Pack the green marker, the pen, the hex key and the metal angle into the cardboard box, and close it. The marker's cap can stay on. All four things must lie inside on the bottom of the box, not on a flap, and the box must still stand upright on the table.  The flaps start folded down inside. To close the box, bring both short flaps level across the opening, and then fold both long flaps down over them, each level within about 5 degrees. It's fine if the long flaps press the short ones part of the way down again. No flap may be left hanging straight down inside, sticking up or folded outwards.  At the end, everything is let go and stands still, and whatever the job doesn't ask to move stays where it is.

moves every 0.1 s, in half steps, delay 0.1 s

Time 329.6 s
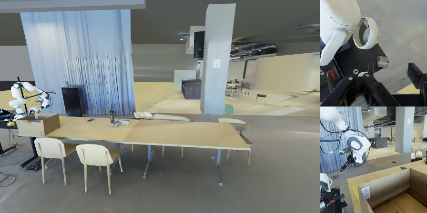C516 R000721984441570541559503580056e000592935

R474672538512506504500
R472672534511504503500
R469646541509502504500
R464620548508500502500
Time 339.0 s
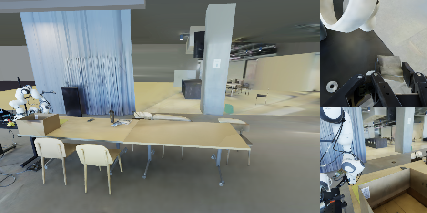C516 R000758995443567548564499577037e000608927

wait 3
R516472488
R535442476
R550388474
R557346474
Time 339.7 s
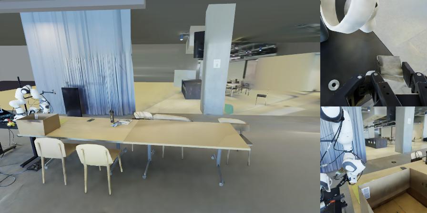C516 R000753994441565548564500577037e000605927

R554318478
R548308482497500495490
R544306487496502493490
R544308491497504495490
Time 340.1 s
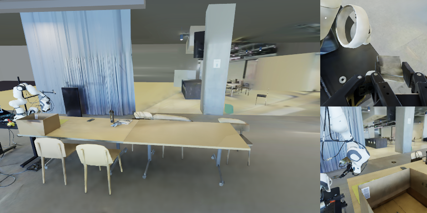C516 R000726990440565547562501578037e000595931

R550314485497504492490
R556320477499502491490
R571338451500500486490
R584356426499496484490
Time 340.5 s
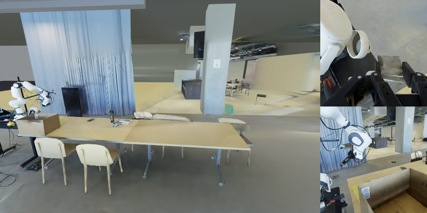C516 R000699987441568544561501579037e000589938

R596392390497492480490
R603422367497486476490
R605458352498482475490
R605482344498478475490
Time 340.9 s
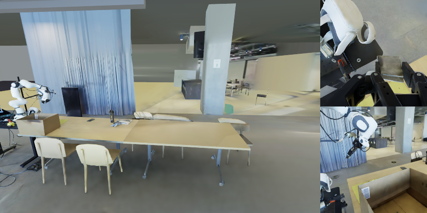C516 R000683968448577537558500582037e000589937

R605498344500476474490
R608508345500474474490
R611512346501474471490
R618516346500474469490
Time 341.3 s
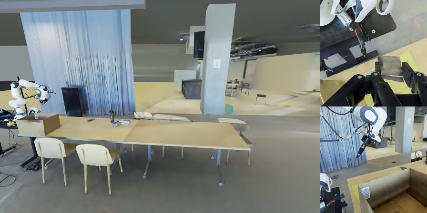C516 R000682942454585527549499587037e000589932

R620516345500472469490
R621516346499472468490
R623518345499472468490
R623518343499472468490
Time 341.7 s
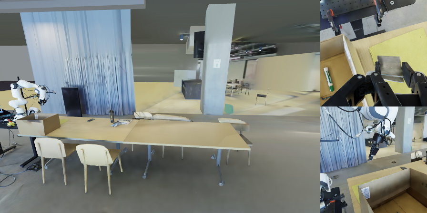C516 R000682918464592517539498592037e000591925

R622520341499470468490
R624520340499470468490
R624524340499470468490
R626528339499470468490
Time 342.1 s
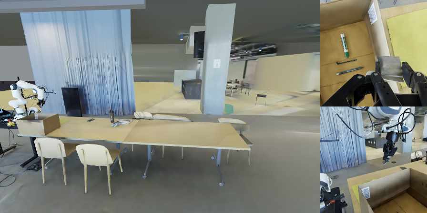C516 R000682893476597509529499596037e000594917

R625548342499470468490
R624566344497470469490
R615602360498472471490
R607630374499474472490
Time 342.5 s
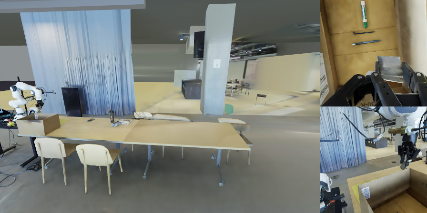C516 R000686869489599501519501598037e000599908

R589664402501478478490
R574686426501480483490
R557700455503484486490
R545706477505486490490
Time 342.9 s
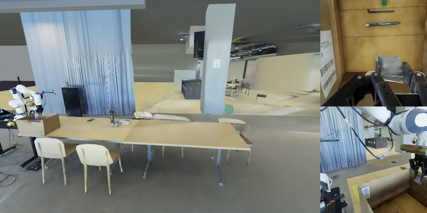C516 R000709855496600499513502599037e000608899

R532710494505488492490
R523710502503490493490
R517710508503490493490
R516710511503492493490
